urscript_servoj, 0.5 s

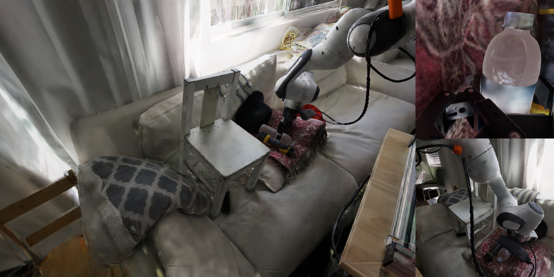R joints -23 78 -8 -78 40 139 -60, 536 -255 142, 0 33 -94, 1 94 33, 61. Camera 253 614 892, 52 -54 -67, -74 -67 -4
servoj([-0.4034, 1.3527, -0.1402, -1.3563, 0.6977, 2.4286, -1.0405])
rq_move(72)

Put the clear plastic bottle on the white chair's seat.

servoj([-0.3885, 1.0189, -0.1518, -1.6675, 0.6580, 2.4139, -1.0269])
rq_move(190)
